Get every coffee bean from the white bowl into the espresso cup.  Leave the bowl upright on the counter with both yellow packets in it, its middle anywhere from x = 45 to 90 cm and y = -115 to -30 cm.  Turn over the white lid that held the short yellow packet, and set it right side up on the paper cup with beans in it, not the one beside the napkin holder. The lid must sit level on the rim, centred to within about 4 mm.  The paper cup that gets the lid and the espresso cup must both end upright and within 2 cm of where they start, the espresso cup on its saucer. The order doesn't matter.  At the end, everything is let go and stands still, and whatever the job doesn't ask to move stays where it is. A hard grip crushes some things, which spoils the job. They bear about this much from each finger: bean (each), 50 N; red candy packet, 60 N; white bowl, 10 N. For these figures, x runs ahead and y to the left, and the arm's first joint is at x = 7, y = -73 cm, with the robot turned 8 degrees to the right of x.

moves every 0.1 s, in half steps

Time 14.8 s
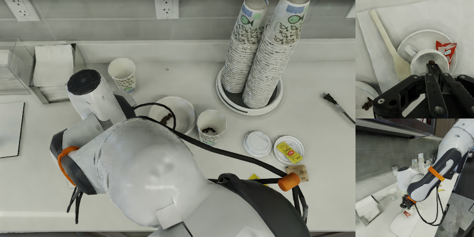C563 R451710334501600501400501506008e504580249

R504498495
R504498495
R504496495
R503496497
R501496498
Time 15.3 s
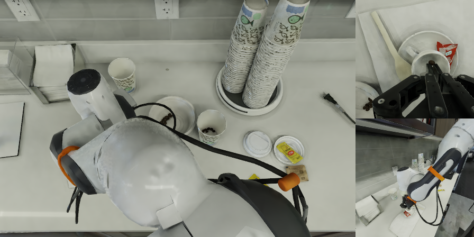C563 R451710334502600500400502506008e504580249

hold
hold
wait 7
R501498498500498500514
R501498498500498500507
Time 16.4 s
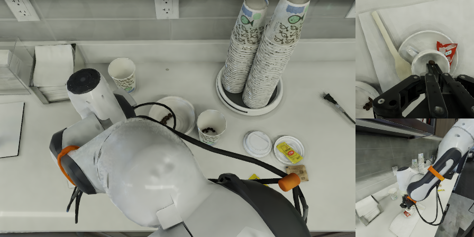C563 R451710334502600500400502506012e504580249

R500498497500498500507
hold
R503472497
R503444497
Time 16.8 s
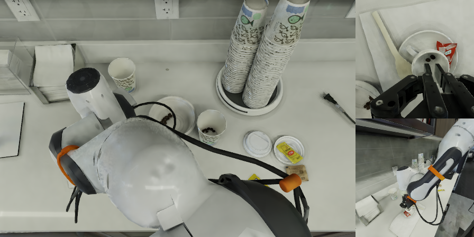C563 R451709334502600500400502506014e505579249

R527444515500508500500
R549452531500516500500
R569472546499522502500
R583492557499528502500
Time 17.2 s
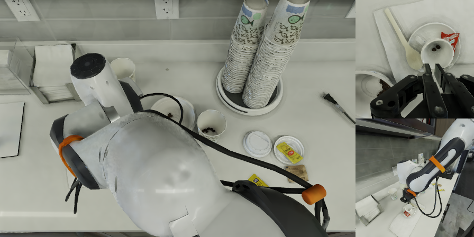C563 R457701338502600500401502512014e508576247

R584506561499530502500
R580512563500530500500
R557514551500524500500
R551518554502524501500
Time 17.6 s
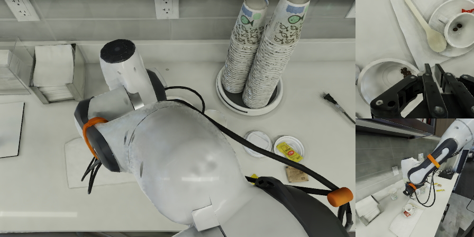C563 R470700345502600500403502524014e511576249

R551522557502526501500
R563522564500528500500
R553522558499524502500
R556524561499526502500
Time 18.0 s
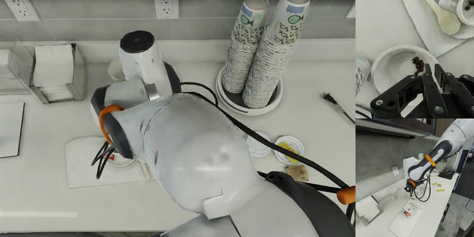C563 R480700351502600500406502535014e513578251

R555524562499526502500
R553524561500524500500
R549524557500522500500
R535522545500518500500
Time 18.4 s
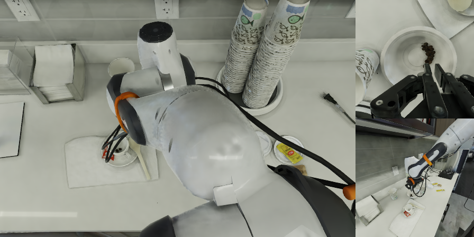C563 R488701358502600500410502544014e515580254

R529522540500516500500
R523520535500514500500
R520520532500512500500
R518520531500512500500
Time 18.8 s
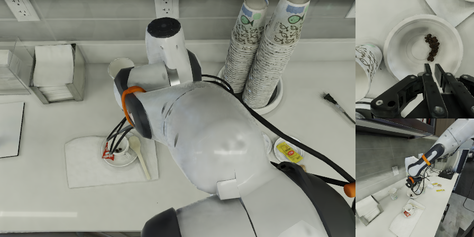C563 R492701361502600500413502549014e516582256

R517520530499512502500
R518520528499510502500
R518520528500510500500
R518522528500510500500
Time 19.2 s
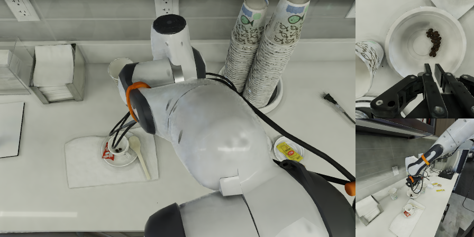C563 R494701363502600499414502552015e516583257

R512522523500508500500
R507520519500506500500
R503520515
R501518514
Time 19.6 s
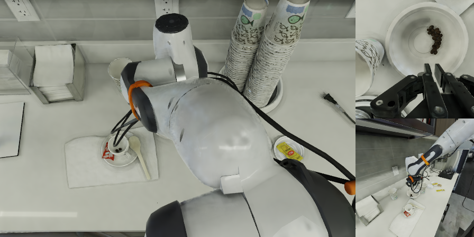C563 R495702364502600499415502553015e516584257

R501518514
R501518514
R501518514
R502514510
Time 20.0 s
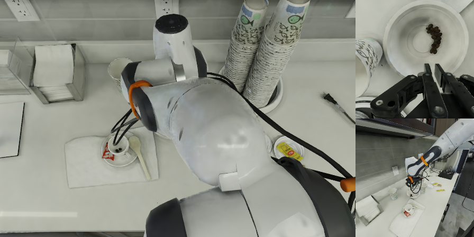C563 R495704365502600499416502554015e516585258

R502508507
R502500504
R502496501
R498494499
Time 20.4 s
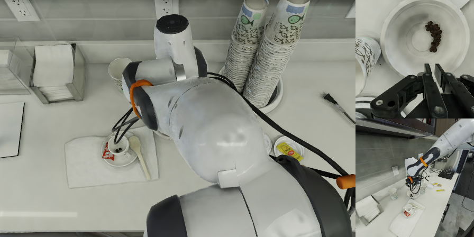C563 R496705366502600499416502555015e516587259

R500496497
R500498494
R500498494
R500498494
R500498494
R500498494
R500498494
R500498494
R500498494
R500498494
R500498494
R500498494
R500498494
R500498497
hold
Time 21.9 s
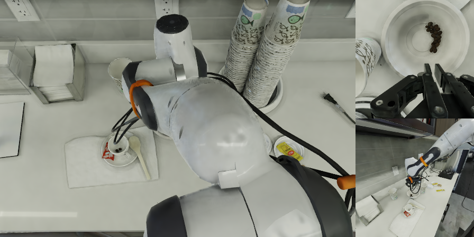C563 R496704365502600499416502554015e516586259

hold
hold
hold
hold
R481516492500508500515
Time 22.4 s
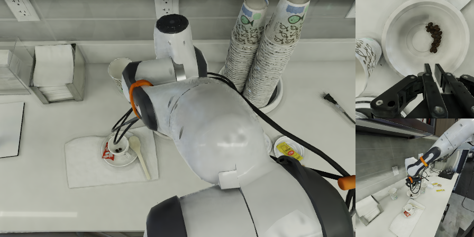C563 R495704365502600499416502555016e516586259

R463530482500514500515
R454550480502518501512
R458562485503516500500
R469566497504514501500
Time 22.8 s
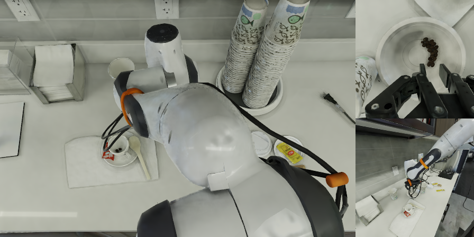C563 R489709360501600497420503560030e514586259

R484560507506510500500
R494556516506506500500
R500550521506504500500
R502544523506504500500
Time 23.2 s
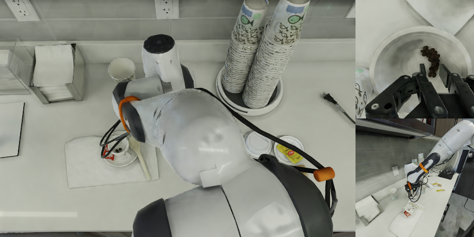C563 R488715358501600496422503562030e513589260

R501536524507502501500
R498532524507502501500
R498530524507502501500
R498530524506502500500
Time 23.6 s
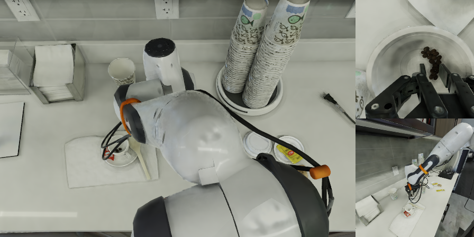C563 R488718359501600497422503562030e512590261

R499532523506502500500
R498534524506502500500
R498534524506502500500
R498530527507502501500
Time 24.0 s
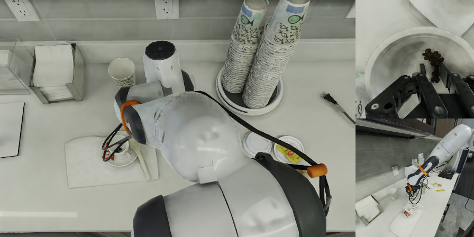C563 R488720358501600496422504562030e512591261

R498524527507502501500
R498520527507502501500
R498518527506502500500
R498516527506502500500
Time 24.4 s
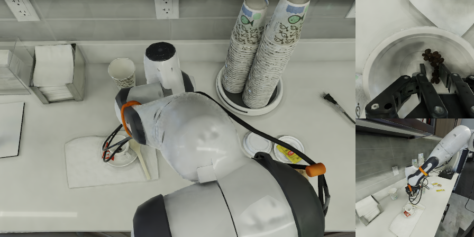C563 R488720358501600497422503562030e512591261

R498516527506502500500
R498516524
R497514519
R497510513
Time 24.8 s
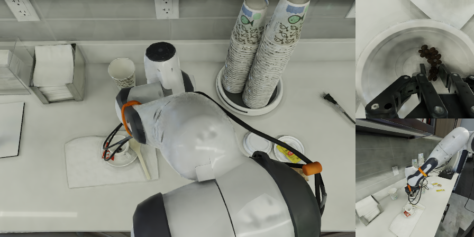C563 R488721361501600499422502563030e512593262

R498510506
R499510502
R501508498
R501508498
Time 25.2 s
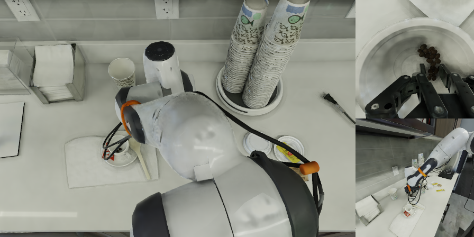C563 R488721362501600499422501563030e511593263

R501508496
R501508496500500500470
R501508496500500500470
R502508494498500499473
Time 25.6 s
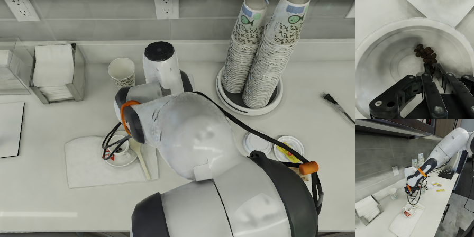C563 R487721363501600500422500563013e511593263

R505510491498500499482
R506510490496500499491
R506510490496500499493
R506510490496500499493
R506510490496500499493
R506510490
R506510490
R506510490
R506510490
R506510490
R506510490
R506510490
R506510490
R506510490
R506510490
R506510490
R506510490
R506498490
R506486490
R517484483
R527484478
